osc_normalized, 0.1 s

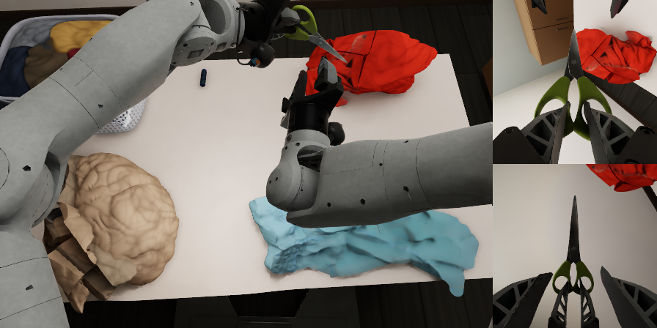R 565 -92 337, 99 -13 -6, 3 57 -82, 59. L 650 -62 364, 49 -72 -49, 2 57 -82, 20. Camera 153 0 845, 39 6 -92, 2 -100 -6

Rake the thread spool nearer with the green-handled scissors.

[0.001, -0.003, -0.001, 0.000, 0.000, 0.000, -0.45, 0.009, 0.014, -0.027, 0.009, -0.009, 0.002, 1.00]
